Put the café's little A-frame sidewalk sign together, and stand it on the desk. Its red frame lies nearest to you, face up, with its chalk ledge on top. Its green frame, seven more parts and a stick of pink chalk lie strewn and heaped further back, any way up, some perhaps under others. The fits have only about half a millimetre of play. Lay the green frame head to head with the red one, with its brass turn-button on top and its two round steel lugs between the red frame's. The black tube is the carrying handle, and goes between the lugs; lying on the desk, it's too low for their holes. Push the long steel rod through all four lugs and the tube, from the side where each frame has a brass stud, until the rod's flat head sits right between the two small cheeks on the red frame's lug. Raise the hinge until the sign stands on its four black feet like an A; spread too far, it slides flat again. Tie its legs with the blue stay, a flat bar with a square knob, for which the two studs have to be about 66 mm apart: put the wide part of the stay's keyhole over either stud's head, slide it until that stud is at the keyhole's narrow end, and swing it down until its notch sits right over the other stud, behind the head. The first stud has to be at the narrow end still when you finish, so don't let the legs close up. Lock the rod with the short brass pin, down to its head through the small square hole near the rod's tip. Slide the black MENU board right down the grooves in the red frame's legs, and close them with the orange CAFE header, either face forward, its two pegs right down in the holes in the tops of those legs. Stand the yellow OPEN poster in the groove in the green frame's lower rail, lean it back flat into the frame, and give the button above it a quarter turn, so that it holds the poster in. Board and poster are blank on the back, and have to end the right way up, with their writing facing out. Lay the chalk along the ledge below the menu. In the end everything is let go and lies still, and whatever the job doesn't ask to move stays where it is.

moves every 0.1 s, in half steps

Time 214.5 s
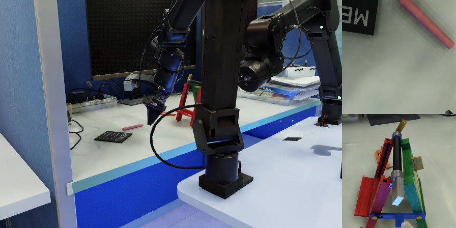C515 R534529446453534582587499550026 L485557438462590521518484597086

L426524442494518599500
L432514453497516588500
L453496480502508555500
L473480501503502528500
L485478510505498513500
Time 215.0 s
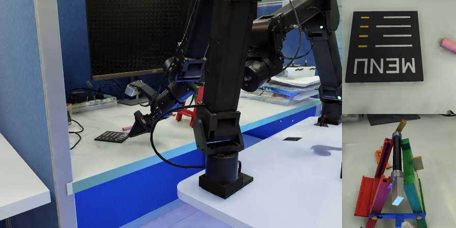C515 R534529446453534582587499550026 L477561430431568525532498595087

L489486501502496508500
L491488500502496508500
L491488500502496508500
L494490501501496506500
L496494500
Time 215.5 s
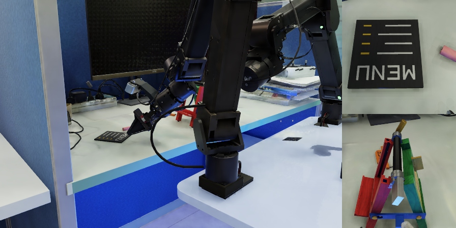C515 R534529446453534582587499550026 L476559430428565525531499595087

hold
hold
hold
L496504500
L490508503
L489508506
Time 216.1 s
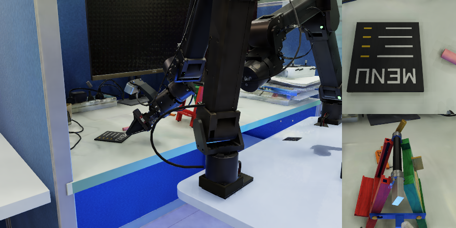C515 R534529446453534582587499550026 L475560430427565524530499595087

L489508506
L489508506499502498500
L491508505
L490508507499502498500
L489506508
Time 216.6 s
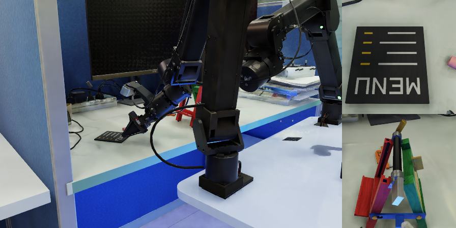C515 R534529446453534582587499550026 L472562431427565522530500595087

L490506507500500500500
L490506507
L489508506
L489506506
L494510506
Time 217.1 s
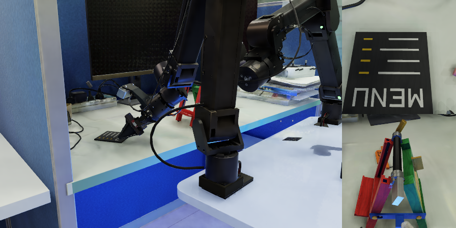C515 R534529446453534582587499550026 L469563431426564521529501596087

L494512506
L496512505499502498500
L497514504
L497516504
L496512505
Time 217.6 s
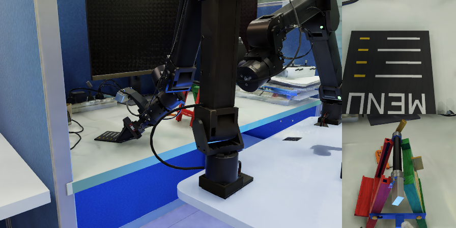C515 R534529446453534582587499550026 L468566432426564521529502596087

L499512503
L502514504
L502516504
L503518501
L500500500500500500500
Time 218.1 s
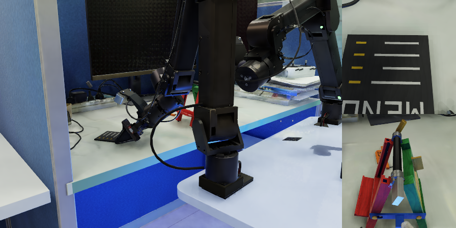C515 R534529446453534582587499550026 L466567433425562521528501596087

L500500500500500500500
hold
hold
L500504500
L500506500
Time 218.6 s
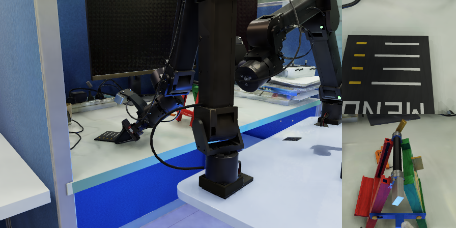C515 R534529446453534582587499550026 L466567433424562521528501596087

L502506499
L502506499
L504506498
L504504498
L504506498
L504506498
L504504498
L504504498
L504504498
L504504498
L504504498
L504504498
L502504499
L502504499
L502504499
L502504499
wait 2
L496494502501498502500
L492486502503496505500
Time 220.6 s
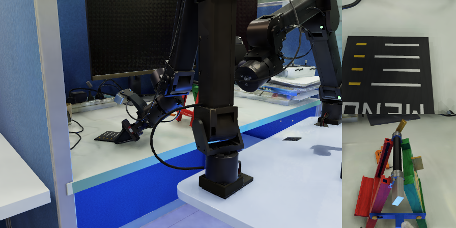C515 R534529446453534582587499550026 L466567433424562521527501596087

L492486502503496505460
L492488502503498505460
L493488504503498505460
L493488504503496505460
L493488504503496505460
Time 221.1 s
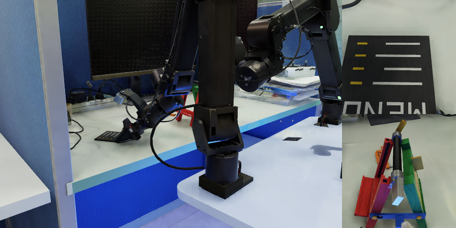C515 R534529446453534582587499550026 L466567433424562521527501596073

L492488502503496505490
L492488502503496505490
L492488502503498505490
L492488502503498505490
L494490506
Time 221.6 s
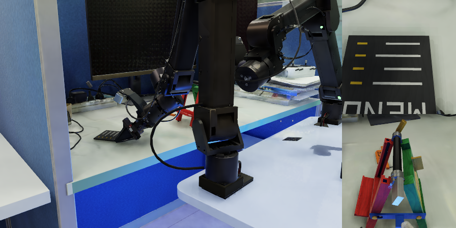C515 R534529446453534582587499550026 L466566432423561520526501596073

L496494505
L497496504
hold
hold
hold
L500476500
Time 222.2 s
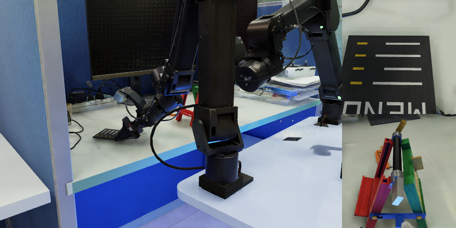C515 R534529446453534582587499550026 L465565433423560521526500597073

L501454502
L511446508502498492490
L522454507501494481490
L556452524503484451490
L583448541507476424490
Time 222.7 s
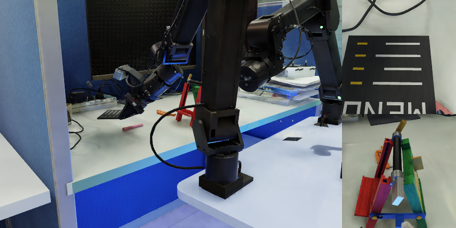C515 R534529446453534582587499550026 L469549440432571520519491598073

L601448541508470409490
L607454531504468405490
L608450533504468405490
L607442538505468404490
L608438540505468404490
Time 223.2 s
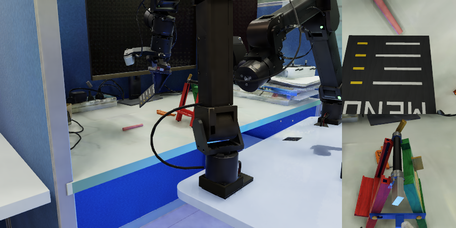C515 R534529446453534582587499550026 L491534453490597520485479597073

L606434541506468406490
L608430544506468406490
L609426546508468405490
L601430544507472412490
L591432542505476420490
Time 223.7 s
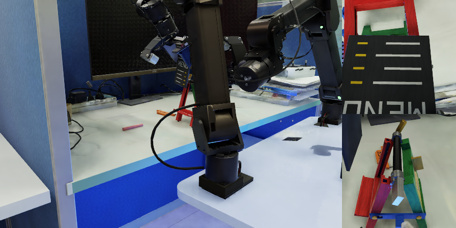C515 R534529446453534582587499550026 L513519466546582533453492588073

L558458523502486449490
L531480506500494475490
L515492499499498489490
L512492496498500492490
L512492496498500492490
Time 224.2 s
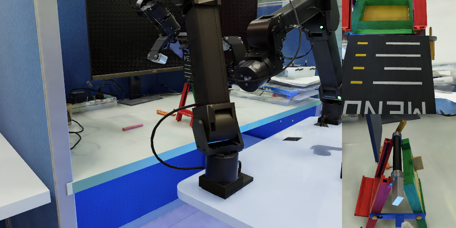C515 R534529446453534582587499550026 L517516468555575536448497585073

L513492495498500492490
L510494497499500494490
L507496496
L503498496
hold
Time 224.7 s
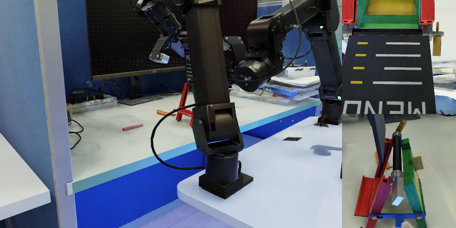C515 R534529446453534582587499550026 L518516468557574535448499585073

hold
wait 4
L503506501
L504510500499500503490
L506514503
L505514504
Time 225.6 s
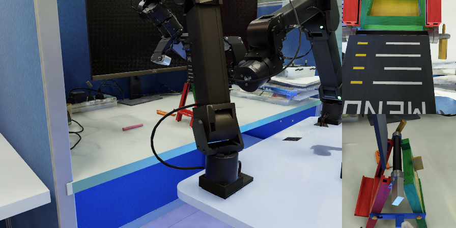C515 R534529446453534582587499550026 L520517468558574535448500585073

L500512504
L500510504
L500510504
L500512504
L499512503
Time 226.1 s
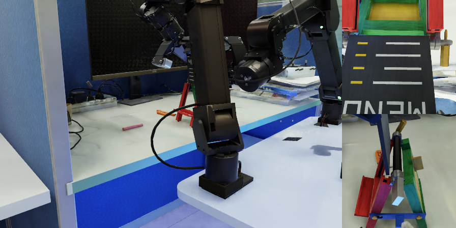C515 R534529446453534582587499550026 L520519468558574535448500585073

L499508503
L497504504
L497502504
L496502502
L496502502
L496502502
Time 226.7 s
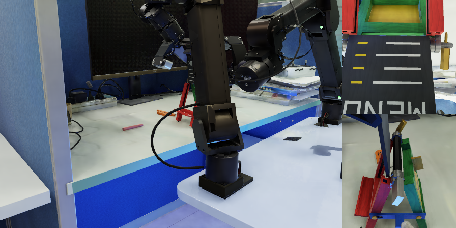C515 R534529446453534582587499550026 L520520468557574535448500585073

hold
hold
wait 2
L501500502
L501500502500502500490
L501500502
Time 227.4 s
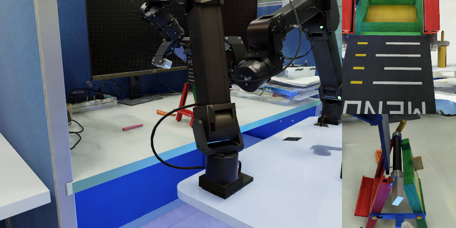C515 R534529446453534582587499550026 L520519469556575536448499585073

hold
L503504501
L503502501497502499490
hold
hold
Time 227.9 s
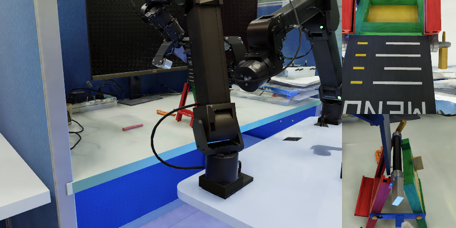C515 R534529446453534582587499550026 L520520469557575534448500586073

hold
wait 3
L496502500
L494504501
L494504501
L496502500
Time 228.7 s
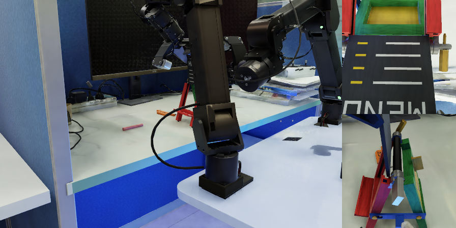C515 R534529446453534582587499550026 L520520469557575533449500586073

L496502502
hold
L497500499
hold
L499500498
L498500496
L497500499
L497502499
L496502500
L496502500
hold
L497502499
L498502496
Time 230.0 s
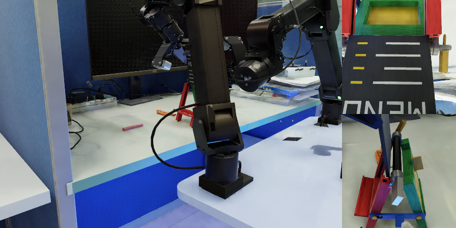C515 R534529446453534582587499550026 L520521469558574534449500586073

L498502496
L497504499
L497506499
L500506500496500505490
L503506501494498510490
L504506503492498511490
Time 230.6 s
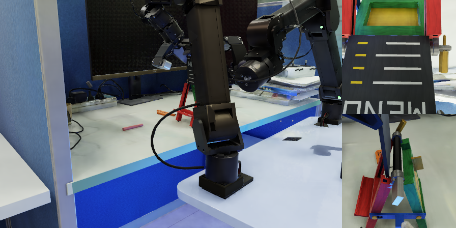C515 R534529446453534582587499550026 L520521469556576533449500586073

L504506503490498512490
L501506502490498512490
L502508504492498511490
L501508502492498511490
L502506504492498511490
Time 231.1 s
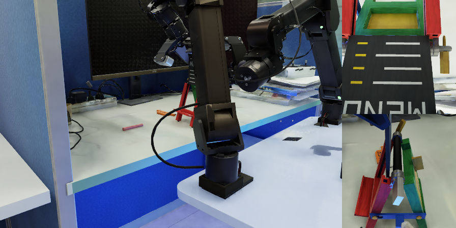C515 R534529446453534582587499550026 L522521469550581530449499586073

L504508503490498512490
L504508503492498511490
L501508502492498511490
L501510502492498511490
L501510502492498511490
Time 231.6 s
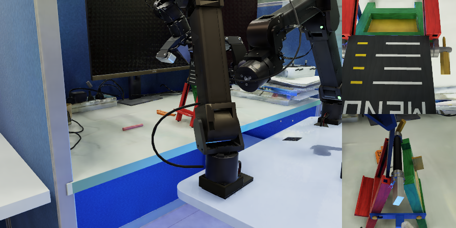C515 R534529446453534582587499550026 L522521470544586527449499586073

L501512502491498509490
L504508503493500508490
L504508503493500508490
L504508503494498510490
L504508503494498510490
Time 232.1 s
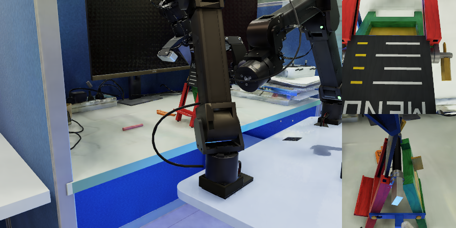C515 R534529446453534582587499550026 L523522470538590523449499586073

L504508503493498508490
L504506503493498508490
L504506503495500507490
L505504502496500509490
L504504503497498506490
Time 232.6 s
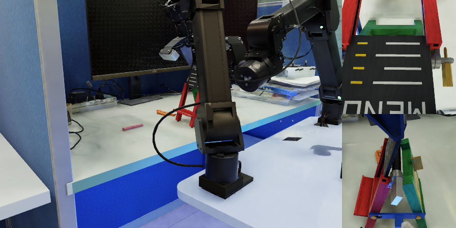C515 R534529446453534582587499550026 L524523471532593520449499586073

hold
hold
hold
hold
L498506501
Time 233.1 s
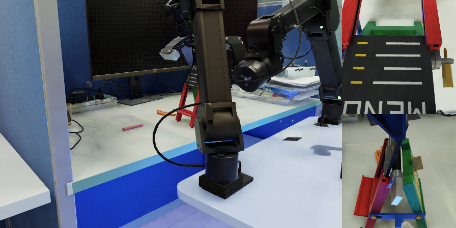C515 R534529446453534582587499550026 L524524471531593519449499586073

L496510500
L493512499502502499490
L495512498
L497510499
L500506500
